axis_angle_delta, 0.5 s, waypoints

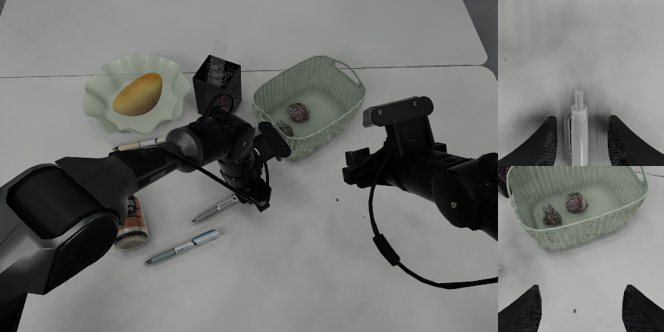R 352 -194 178, 66 20 -73, 29 -96 0, 53. L 372 -10 17, 9 -14 -99, -85 -53 0, 33. Camera 22 -14 695, 51 0 -86, 1 -100 0

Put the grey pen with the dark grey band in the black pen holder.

right position: 0.0 0.0 0.0; rotation: 0.63 0.45 0.63 0.1; gripper: 5.4
left position: 0.2 0.0 -0.2; rotation: -0.68 -0.60 0.42 0.8; gripper: 3.2
